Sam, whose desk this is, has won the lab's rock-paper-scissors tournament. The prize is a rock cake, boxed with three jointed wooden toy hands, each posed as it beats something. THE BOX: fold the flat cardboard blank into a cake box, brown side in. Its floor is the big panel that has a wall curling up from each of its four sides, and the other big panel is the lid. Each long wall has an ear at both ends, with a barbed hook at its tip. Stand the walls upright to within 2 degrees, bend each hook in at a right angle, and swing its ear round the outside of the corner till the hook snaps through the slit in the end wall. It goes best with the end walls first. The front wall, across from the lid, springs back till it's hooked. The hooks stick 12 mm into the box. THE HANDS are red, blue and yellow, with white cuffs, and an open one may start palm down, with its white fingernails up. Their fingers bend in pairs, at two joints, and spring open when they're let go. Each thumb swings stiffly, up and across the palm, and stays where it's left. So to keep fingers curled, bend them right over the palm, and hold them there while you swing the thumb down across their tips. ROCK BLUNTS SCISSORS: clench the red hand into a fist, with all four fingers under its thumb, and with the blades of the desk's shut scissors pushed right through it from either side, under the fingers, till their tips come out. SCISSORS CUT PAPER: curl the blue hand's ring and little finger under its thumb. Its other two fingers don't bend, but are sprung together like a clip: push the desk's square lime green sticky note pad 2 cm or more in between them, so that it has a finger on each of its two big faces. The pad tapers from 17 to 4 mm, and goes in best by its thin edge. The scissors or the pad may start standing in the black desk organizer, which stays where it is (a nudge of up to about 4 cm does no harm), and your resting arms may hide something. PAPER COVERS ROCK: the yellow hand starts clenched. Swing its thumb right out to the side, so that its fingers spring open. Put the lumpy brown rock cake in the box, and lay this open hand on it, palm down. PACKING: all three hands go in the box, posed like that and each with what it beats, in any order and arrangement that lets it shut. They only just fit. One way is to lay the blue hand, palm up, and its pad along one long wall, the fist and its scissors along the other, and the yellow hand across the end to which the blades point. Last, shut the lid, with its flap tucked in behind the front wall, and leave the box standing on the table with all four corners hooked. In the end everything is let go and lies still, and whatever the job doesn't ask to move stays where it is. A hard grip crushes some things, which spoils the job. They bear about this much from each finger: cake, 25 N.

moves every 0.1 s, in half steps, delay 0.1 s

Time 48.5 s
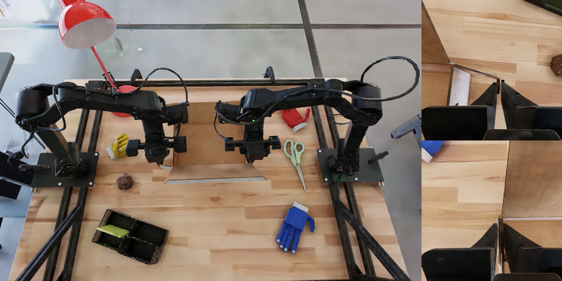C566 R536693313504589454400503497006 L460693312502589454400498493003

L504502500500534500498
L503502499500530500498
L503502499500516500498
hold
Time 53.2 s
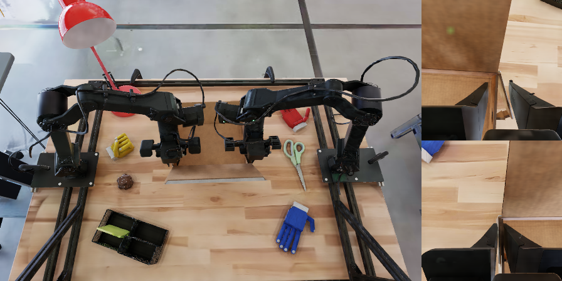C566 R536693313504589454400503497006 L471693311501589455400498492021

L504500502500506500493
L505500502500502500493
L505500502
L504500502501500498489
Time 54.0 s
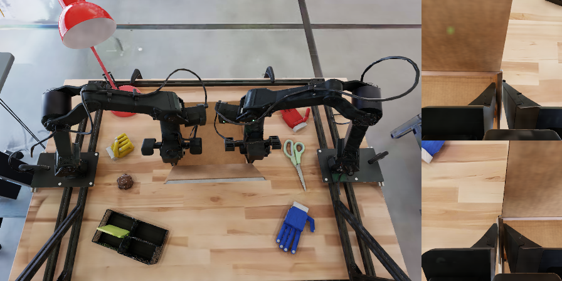C566 R536693313505589454400504497006 L472693312500589455400498496006

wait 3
R500488500500500500517 L500490500500500500517
R500480500500500500517 L500480500500500500517
R498470499499500502514 L500472500500500500514
R498468499 L498472499
R498468499 L498470499
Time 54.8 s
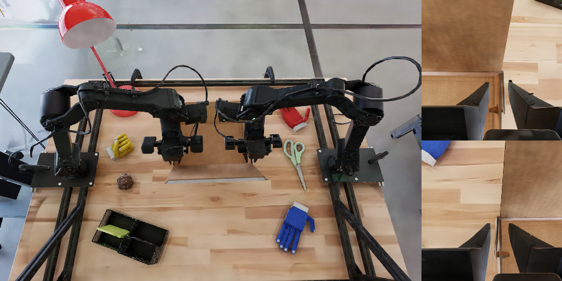C566 R536689313505589454400504497022 L473689312501590456400499496021

R498472499 L498474499
R498470499 L497484503502496501500
R500468500 L496492505503492503500
R500466500 L496496505503492503500
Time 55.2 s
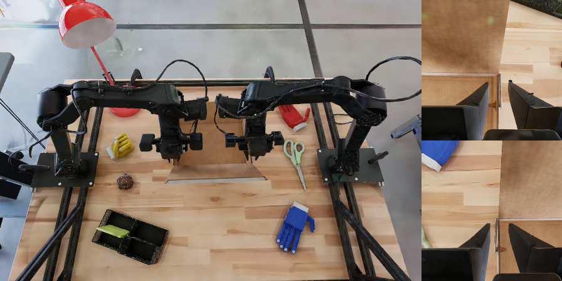C566 R536684313505589454400504497022 L472685312501590456400498494021

R498468499 L495496506503492503500
R498468499 L494494508504488502500
R500468500 L491492509505484504500
R500468500 L491494509506484505500
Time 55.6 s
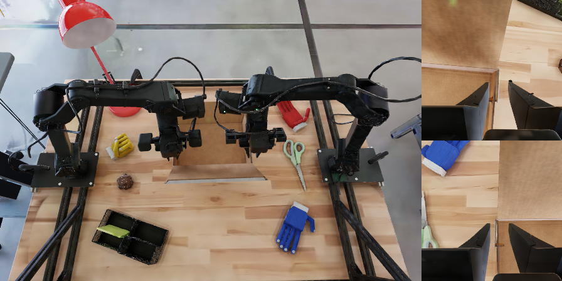C566 R535678314505589454400504497022 L472684313502591458401497488021

R498466499 L493494510506484505500
R498472499 L492496507505488504500
R501486498501500503505 L490494513504478506500
R500494500502500501505 L489490519507468508500
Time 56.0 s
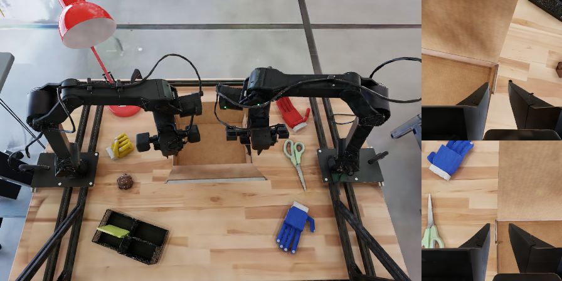C566 R536673314505589454400504497022 L471682315504592462403495477021

R498496499500500500506 L487490523510462507500
R498496499 L486490522510464507500
L486492522508464506500
L487492523509464504500
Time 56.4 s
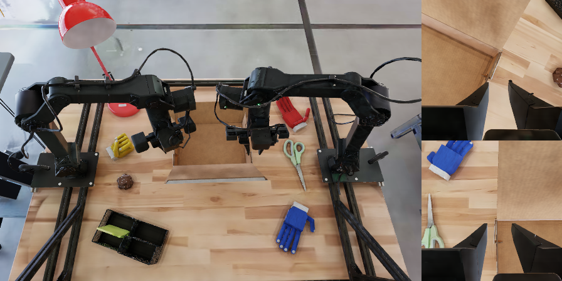C566 R535672314505589454400504497029 L468680320509595470412494453021

L487494523509462504500
L487496523507462503500
L486496520507462503500
L486496520507462503500
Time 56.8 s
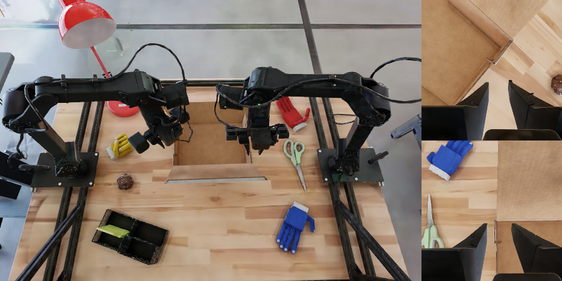C566 R535672314505589454400504497029 L466678323513597478425495434021

L488496521506462501500
L486498520506462501500
L486498522506462501500
L486498522505462498500
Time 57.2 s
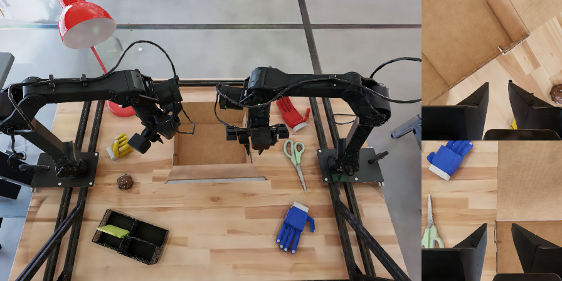C566 R535672313505589454400504497029 L464677328518598488448499414021

L488500521503462497496
L488502521503460497500
L488502521505462498500
L486502520503462497500
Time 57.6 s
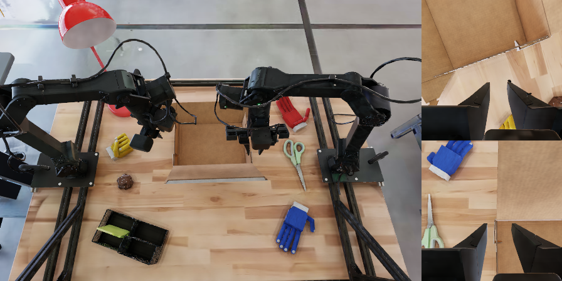C566 R535672313505589454400504497029 L462677332522597497473503404019

L486502520504462495500
L486504520502462495500
L489504519502462495500
L488504521503462493500
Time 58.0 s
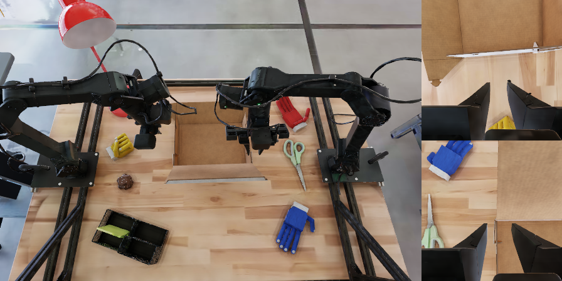C566 R535672313505589454400504497029 L460677336525597506499507400018

L486504520502462492500
L489506519502462492500
L492504512502478496500
L493504510502480496500
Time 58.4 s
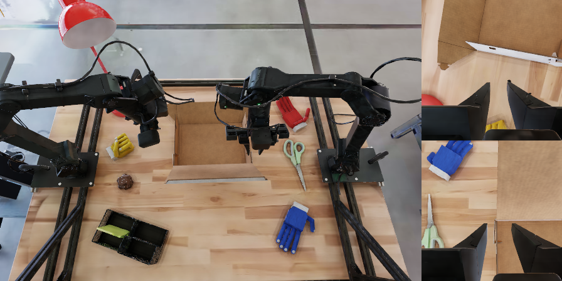C566 R535672313505589454400504497029 L458678340528595515525508403018

L492504514501476494500
L491506511501476494500
L491506511501478494500
L493506510500480496500
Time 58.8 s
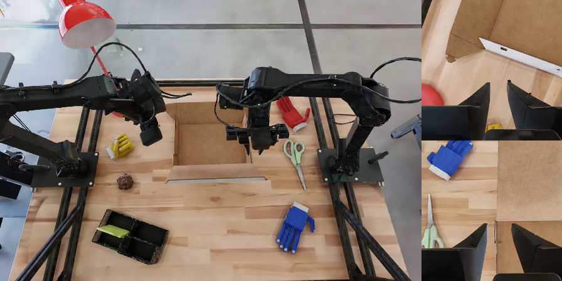C566 R535672313505589454400504497029 L457678342529594520539507408018

L493506510500480496500
L494506508500484496500
L493506506500486496500
L494506508500486496500
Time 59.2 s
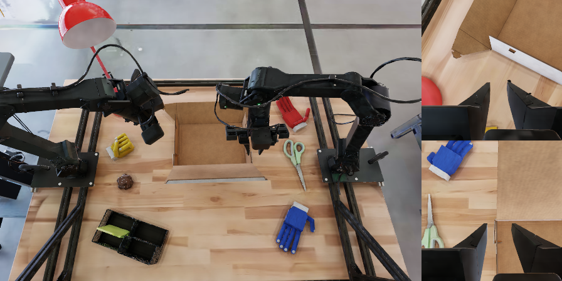C566 R535672313505589454400504497029 L456679343530592524550506414018

L494506508500486496500
L495506506500486496500
L495506506502486496500
L496504505501490498500
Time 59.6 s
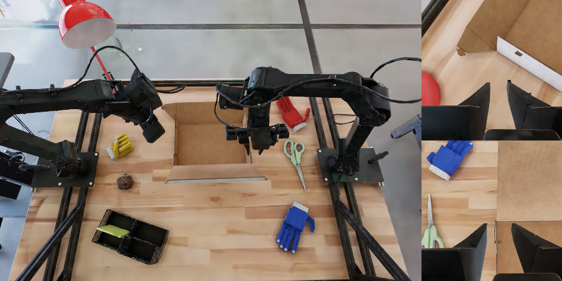C566 R535672313505589454400504497029 L455680345531591527559504419018

L494504504501492498500
L494506504500490496500
L493508506500488496500
L494506508500486496500
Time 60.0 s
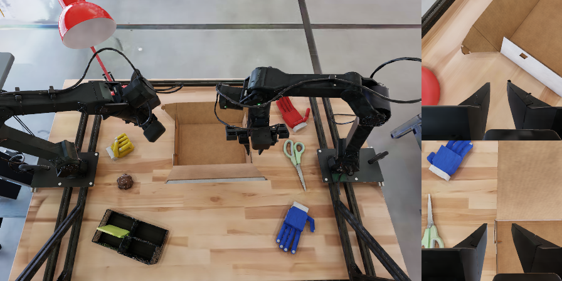C566 R535672313505589454400504497029 L455681346531590530564503424018

L495506506500488496500
L496506505499490497500
L497504503500494500500
L497502501
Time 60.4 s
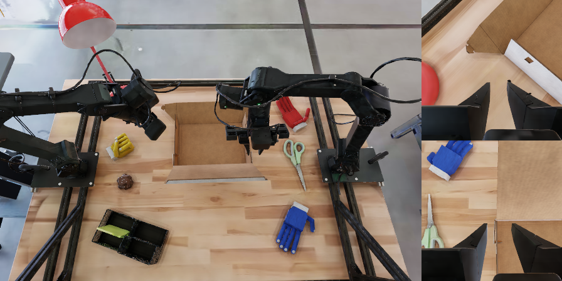C566 R535672313505589454400504497029 L454682347532589532570501429018

hold
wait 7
R497502503500502500500
R487504514497514497500
R475508526494528495500
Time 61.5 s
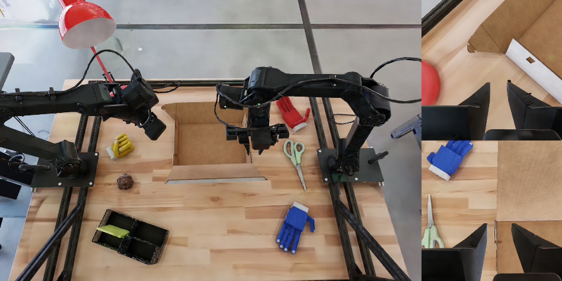C566 R535672314505589454400504498029 L454682347531589533571501429018

R464512541491542491500
R455516554487552490500
R451518568484560486500
R450522581481568485500
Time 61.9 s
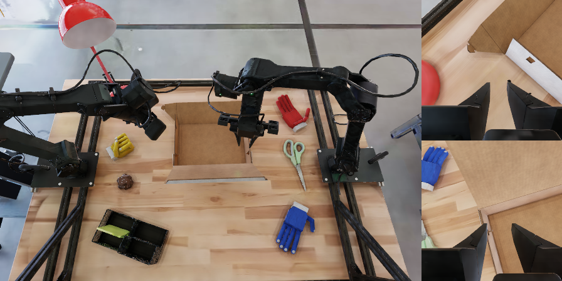C566 R529674321497586449403510523029 L454682347531589533571501429018

R450526594479572484500
R454528605474576484500
R461532610473574483500
R470532614471574482500
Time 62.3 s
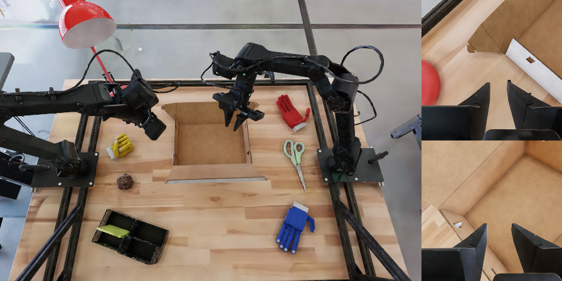C566 R518680342477578442433530568029 L454682347531589533571501429018

R479532614470570484500
R490532610469566486500
R497530602470558489500
R501526589474550490500
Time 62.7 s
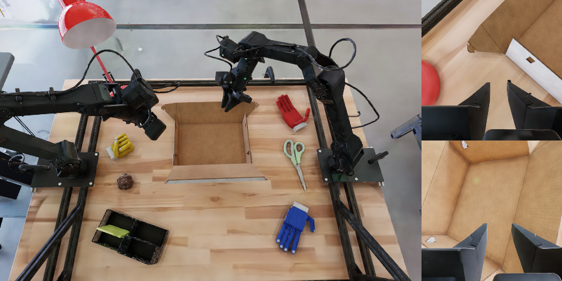C566 R515686362459571443470549582029 L454682347531589533571501429018

R504522572478540494500
R506518553485530495500
R505512533490518498500
R501504512496506498500
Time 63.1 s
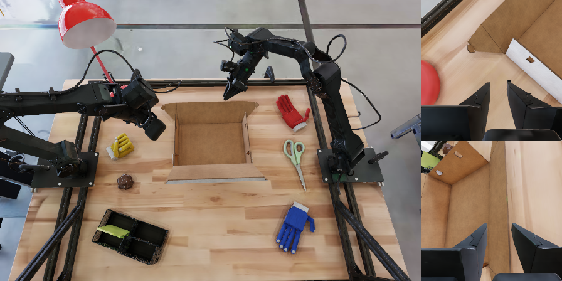C566 R516691378446565447498563578029 L454682347531589533571501429018

hold
hold
hold
hold
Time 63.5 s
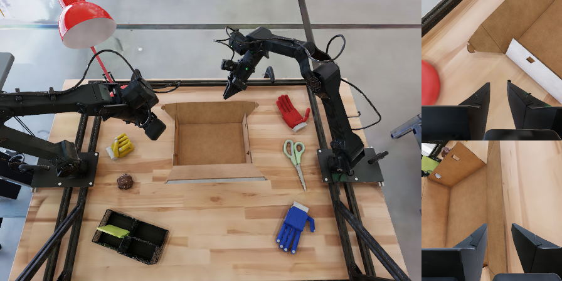C566 R516692379446565447500563577029 L454682347531589533571501429018

hold
R496508494
R491518487500498500500
R488524483
R490522484500496500500
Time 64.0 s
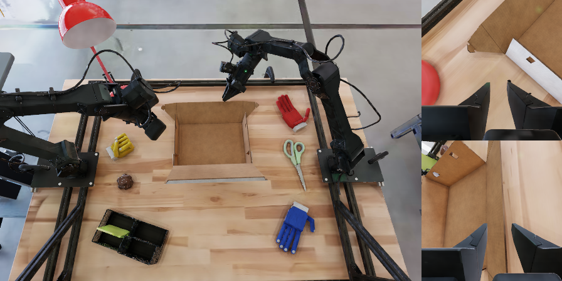C566 R515694377446565446499563578029 L454682347531589533571501429018

R494516489
R492514490
R486518487
R483520484
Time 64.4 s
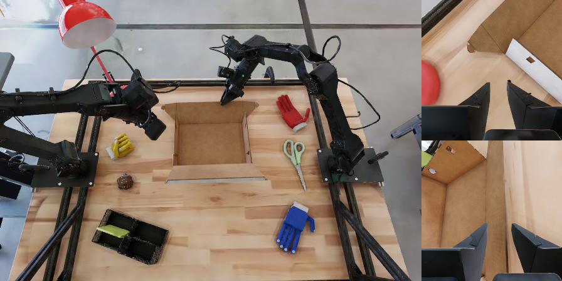C566 R513697375447565446497563578029 L454682347531589533571501429018

R492514490
R498504495
R500496496500500500487
R501492494500500500487
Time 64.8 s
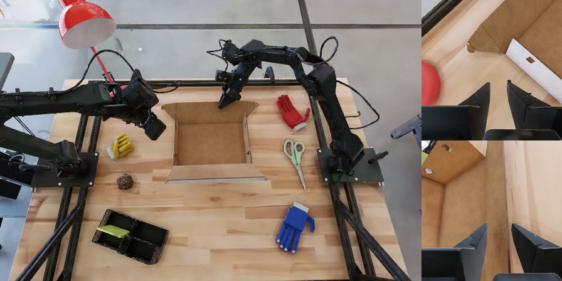C566 R512700373447565446498563577029 L454682347531589533571501429018

R501492494498500499481
R501492494500500500489
R501486487502500501489
R501484478504500500494
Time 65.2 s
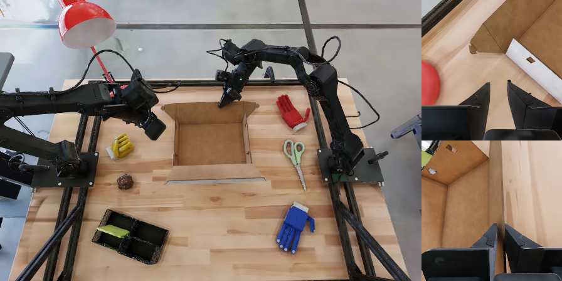C566 R512698372447565445498563577007 L454682347531589533571501429018

R501486478504500500495
R501490483515500500500
R501490483530500501500
R499492482535500501500
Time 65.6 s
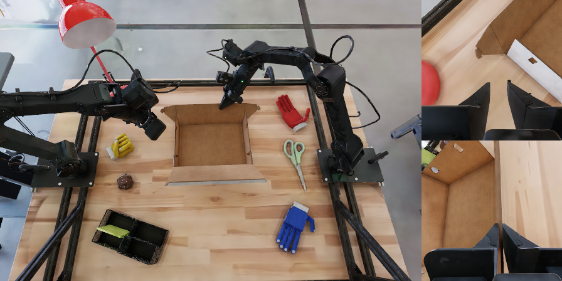C566 R512695368446569451497557582003 L454682347531589533571501429018

R500494485530500501498
R501494487523500502498
R503498488520500500498
R502498490520500500498
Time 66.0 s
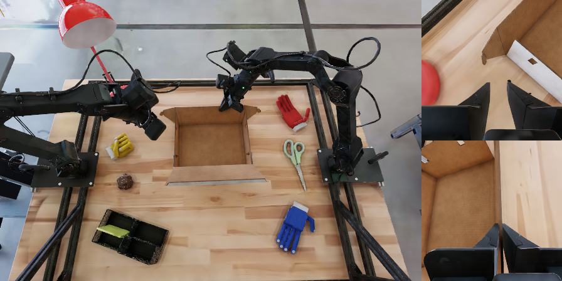C566 R512693365446577465497539592003 L454682347531589533571501429018

R501498489520500500498
R500498491517500501498
R502498492515500500498
R502500492513500500498
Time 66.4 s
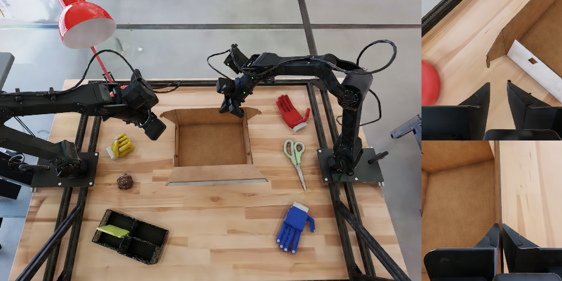C566 R512693363445580475496527596003 L454682347531589533571501429018

R502500492515500500498
R502500492515500500498
R502500492515500500498
R502502492513500500498
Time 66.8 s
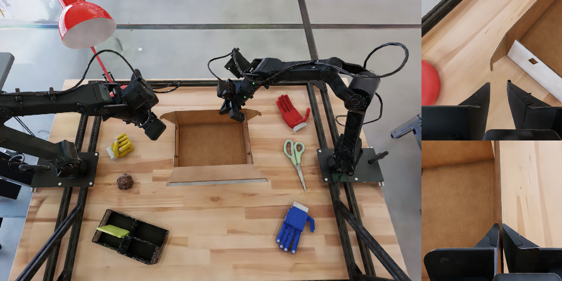C566 R512692362445582483496517598003 L454682347531589533571502429018

R502500492515500500498
R502500492515500500498
R502502490515500500498
R500502491513500500498
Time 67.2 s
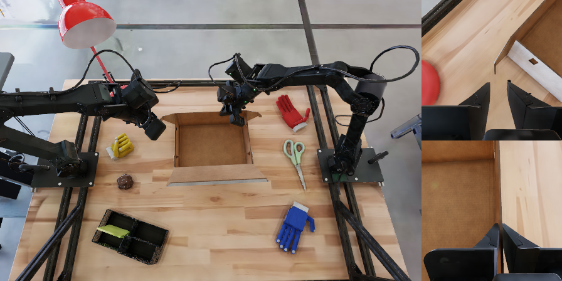C566 R512692360445583491495508600003 L454682347531589533571502429018

R500500496509500500498
hold
hold
hold
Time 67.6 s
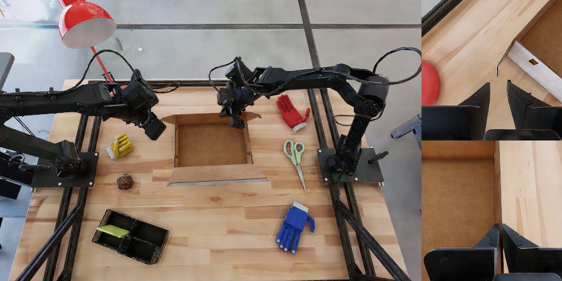C566 R512692359445583496495502600003 L454682347531589533571502429018

hold
L509528509500498500500
L519556515500496500500
L519556515
L516536514
L510526511
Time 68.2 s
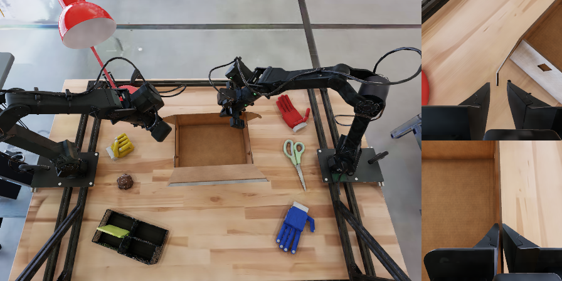C566 R512692359445583496495502600003 L457690349530589533572502430018

L506514507
L503504503
L500500500500498500482
L502500501500498500482
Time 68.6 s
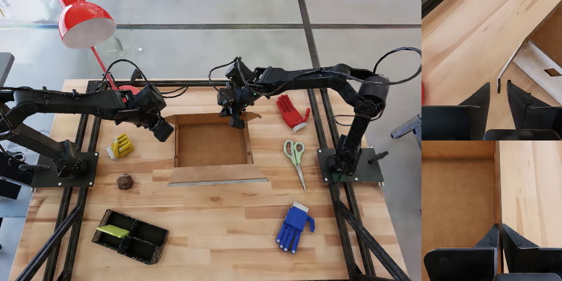C566 R512692359445583496495502600003 L458693351530589533572502431014

L502500501501500498492
hold
hold
hold
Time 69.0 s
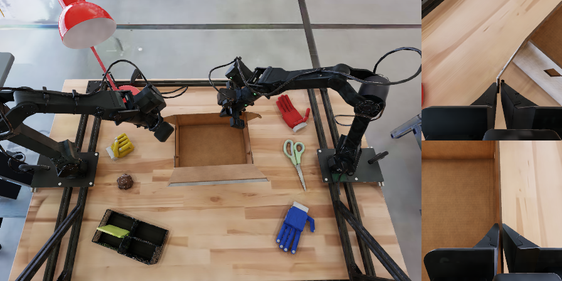C566 R512692359445583496495502600003 L458693351531589534572501431003

L500500500500490500498
L501500498500482500498
L503498499500470500498
L503500499500464500498
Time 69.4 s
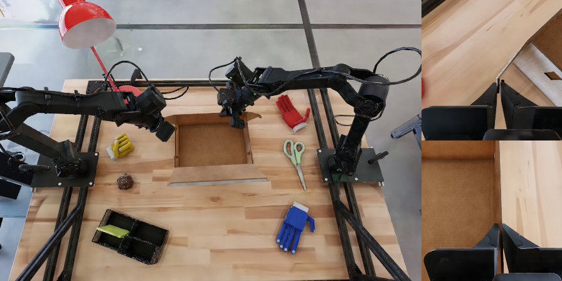C566 R512692359445583496495502600003 L458693351527589536578501437003

L503500499500462500498
L503500499500462500498
L503500497500462500498
L504498500501460498498
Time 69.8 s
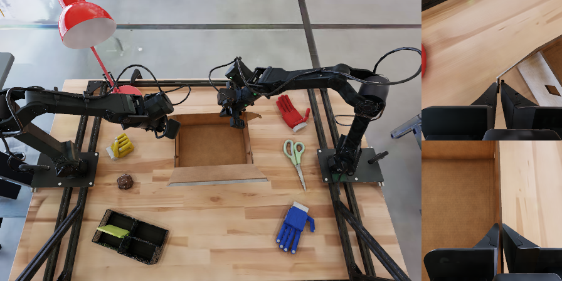C566 R512692359445583496495502600003 L459693351518589542590502457003

L504500500500460500498
L503500499500460500498
L504500500500462500498
L504500500500462500498
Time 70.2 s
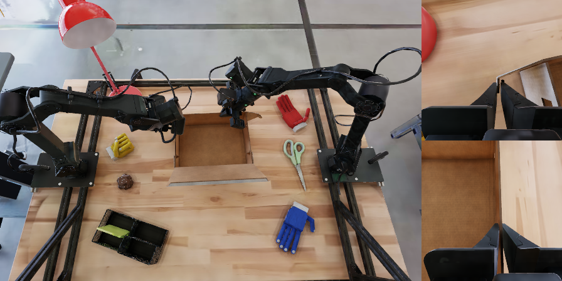C566 R512692359445583496495502600003 L460693350504589546599502487003

L504498500501462498498
L504500500501462498498
L504500500500460500498
L504500502502460501498
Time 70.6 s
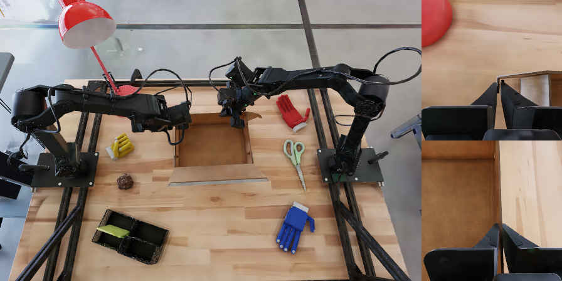C566 R512692359445583496495502600003 L461693350494589546600502510003

L504500502500474500498
L502500501500490500498
L503500499500498500514
L503500499500500500508
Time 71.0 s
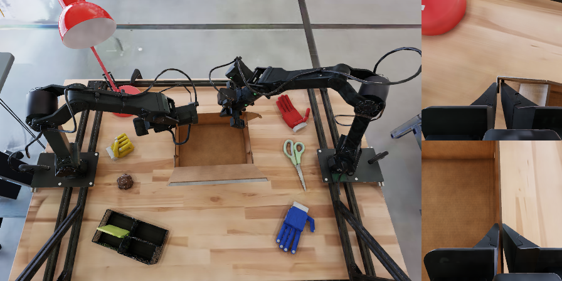C566 R512692359445583496495502600003 L461693351485588544596502529004

L503500499501500498506
hold
hold
hold
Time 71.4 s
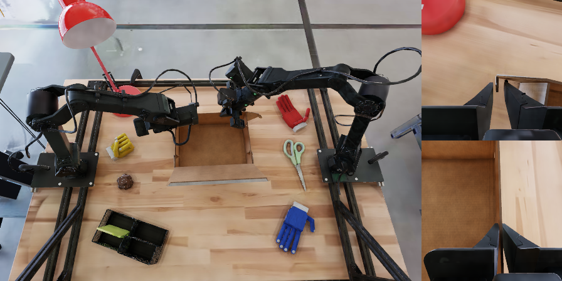C566 R512692359445583496495502600003 L462693351485588545596502528011

L500486500
L500472500
L502464501
L500464500
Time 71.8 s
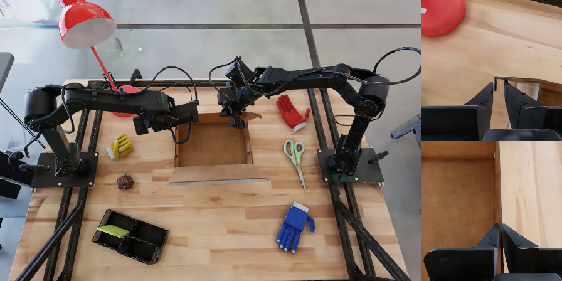C566 R512692359445583496495502600003 L462690351485588545596502528011

L504478502500510500506
L507492503500518500506
L507500503499518502500
L504500500500508500500
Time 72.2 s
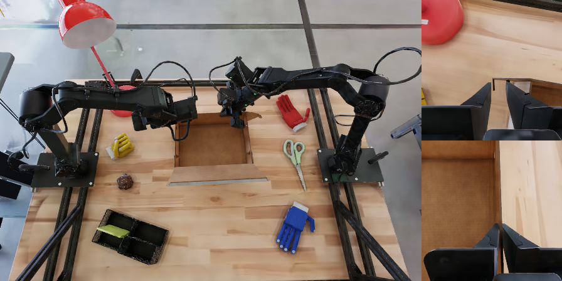C566 R512692359445583496495502600003 L462686351488588545597502523016

hold
hold
hold
hold
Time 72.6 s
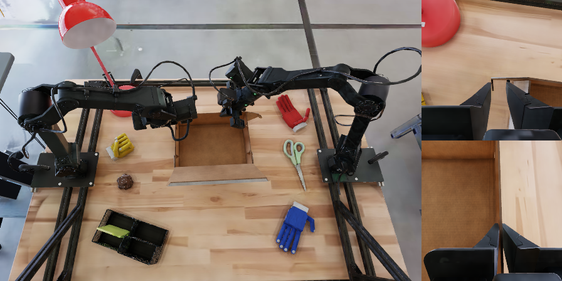C566 R512692359445583496495502600003 L463687351489588545598502519016

L507498503500516500509
L515498507498532499509
L516500507498540499515
L516500507500538500511
L516500507499538502515
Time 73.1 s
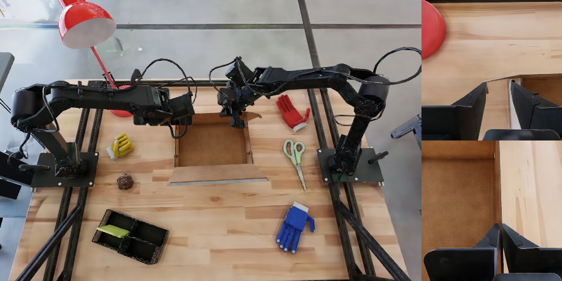C566 R512692359445583496495502600003 L465686352499589546600502499030

L517498506499540502510
L517500506498540499515
L517500506498540499511
L516500507500540500515
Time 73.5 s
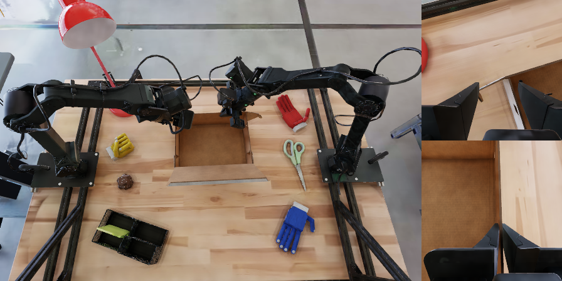C566 R512692359445583496495502600003 L468686353511589543596502472048

L518498508500540500510
L511518505499524502508
L504534502499510502500
L501536498
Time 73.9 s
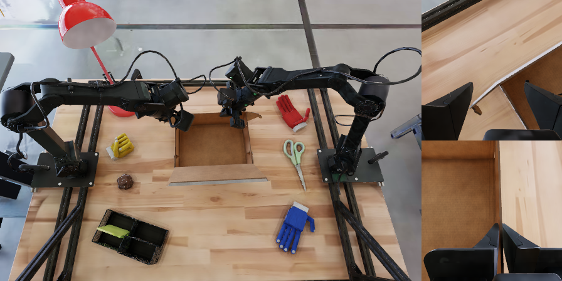C566 R512692359445583496495502600003 L471688355519590539588502452061

L502524501
L500516500
L497510497500490500494
L498502495500478500494
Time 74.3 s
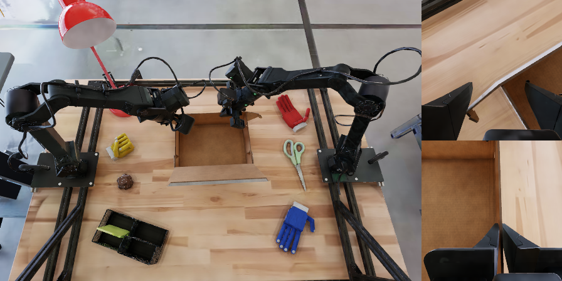C566 R512692359445583496495502600003 L471692354519590539588502453061

L497500492500466500487
L496500489500462500490
L498500490500464500485
L501500494500468500490
